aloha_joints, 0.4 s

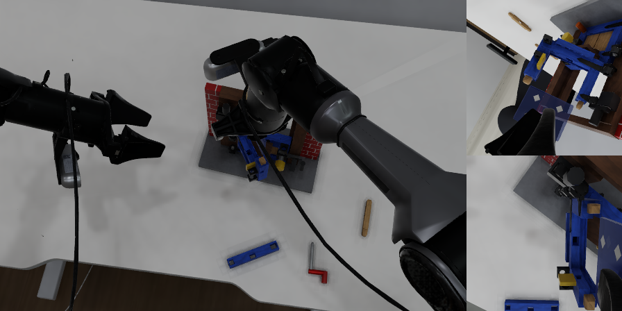R joints 42 115 -96 -3 64 13, 341 -8 212, 16 9 -98, 51 -86 1, 4. L joints 5 102 -50 -66 60 -83, 314 154 200, 14 -81 -57, 76 46 -45, 76. Camera 5 -17 886, 39 5 -92, 13 -99 0
[0.085, 1.779, -0.866, -1.159, 1.041, -1.444, 0.77, 0.741, 2.016, -1.682, -0.060, 1.109, 0.229, 0.04]

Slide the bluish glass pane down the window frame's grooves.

[0.085, 1.779, -0.865, -1.159, 1.041, -1.444, 0.77, 0.740, 2.016, -1.654, -0.055, 1.072, 0.220, 0.00]
